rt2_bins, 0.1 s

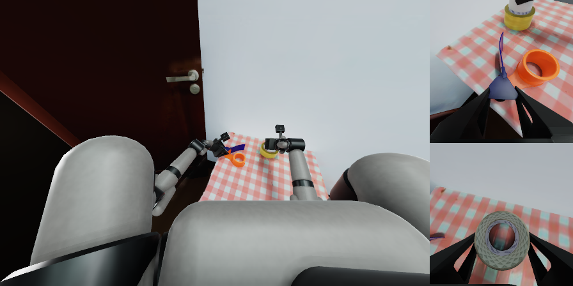R 581 -300 76, 70 -6 -71, -8 -100 0, 79. L 554 -10 45, 25 -72 -65, -95 -32 -1, 44. Base. Camera 63 61 623, 69 -1 -72, 0 -100 0

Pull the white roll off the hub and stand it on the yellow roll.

0 128 128 128 128 128 128 64 128 128 128 128 128 128 184 128 128 128
